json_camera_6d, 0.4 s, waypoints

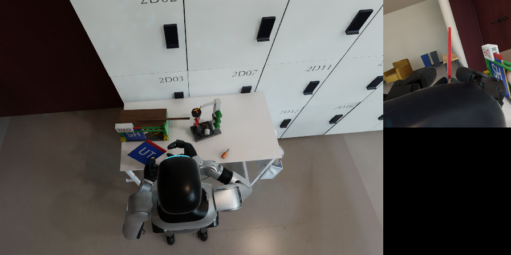R -96 102 976, -99 -7 -10, -2 -70 71, 28, tips -15 67 127, -16 103 124, -50 44 58. L -163 130 1005, 28 -70 -65, -3 -69 73, 4, tips 6 79 119, 8 89 125, 46 41 54. Camera 1085, -2 -46 -89
{"right": {"position": [-0.096, 0.102, 0.976], "rotation": [0.123, -0.708, -0.695, -0.022, -0.702, 0.711], "gripper": 0.028, "thumb": [-0.015, 0.067, 0.127], "index": [-0.016, 0.103, 0.124], "middle": [-0.050, 0.044, 0.058]}, "left": {"position": [-0.163, 0.130, 1.005], "rotation": [0.960, 0.186, 0.209, -0.025, -0.687, 0.726], "gripper": 0.004, "thumb": [0.006, 0.079, 0.119], "index": [0.008, 0.089, 0.125], "middle": [0.046, 0.041, 0.054]}}

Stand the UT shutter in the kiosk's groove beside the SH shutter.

{"right": {"position": [-0.126, 0.097, 0.977], "rotation": [0.116, -0.729, -0.675, -0.022, -0.681, 0.732], "gripper": 0.034, "thumb": [-0.015, 0.068, 0.127], "index": [-0.016, 0.102, 0.124], "middle": [-0.050, 0.044, 0.058]}, "left": {"position": [-0.163, 0.130, 1.004], "rotation": [0.960, 0.186, 0.210, -0.025, -0.688, 0.725], "gripper": 0.000, "thumb": [0.006, 0.079, 0.119], "index": [0.008, 0.090, 0.125], "middle": [0.046, 0.041, 0.054]}}
